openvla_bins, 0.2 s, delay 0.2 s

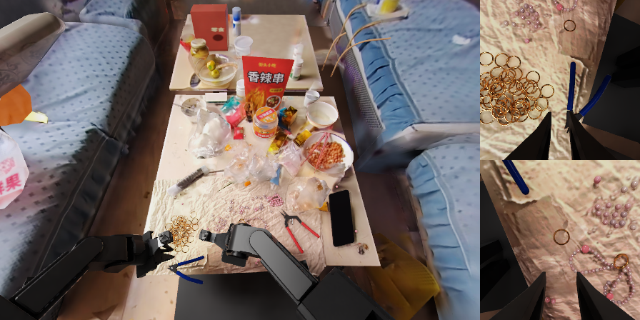R -20 270 660, -14 46 88, 22 -85 48, 33. L -210 281 640, 54 35 77, 34 74 -58, 19. Base. Camera 771, -1 -50 -87

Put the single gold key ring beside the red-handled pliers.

128 131 138 125 138 123 86 128 126 127 129 128 128 50 128 128 128
